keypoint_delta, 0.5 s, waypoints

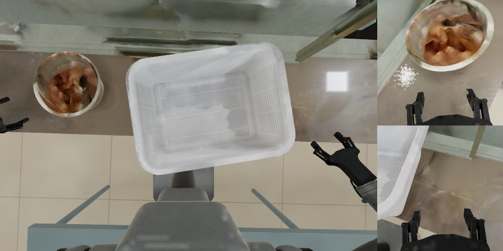R 437 524 -40, -29 59 76, 94 1 35, 72. L -542 570 55, 52 65 56, 56 24 -79, 72. Camera 709, 2 100 1, 100 -2 0

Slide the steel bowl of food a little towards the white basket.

L512516608459541442543518466
